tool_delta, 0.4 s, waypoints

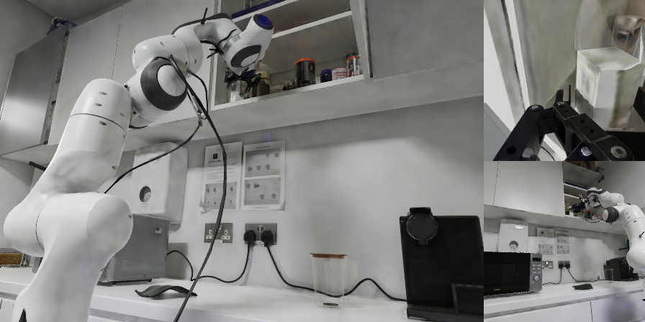R -42 -619 1179, -24 18 95, 97 1 24, 68. Camera 130, -1 -27 96, 100 -4 0

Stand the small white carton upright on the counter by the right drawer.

R505499505498501499499
